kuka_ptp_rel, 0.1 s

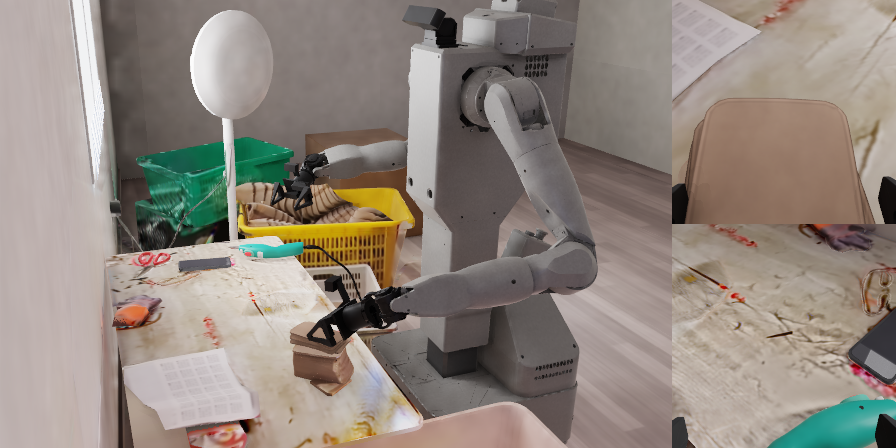R joints 36 -36 -27 108 -24 -11 50, 409 -432 181, 70 58 -42, 64 -77 1, 89. L joints -9 38 -1 -97 14 15 47, 537 300 118, 56 -66 -50, -78 -63 -3, 89. Camera 1016 1697 919, -33 -88 -34, -94 35 0

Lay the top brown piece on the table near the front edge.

L: PTP_REL {A1 0.18, A2 -0.14, A3 -0.22, A4 0.22, A5 -0.13, A6 -0.08, A7 -0.08}
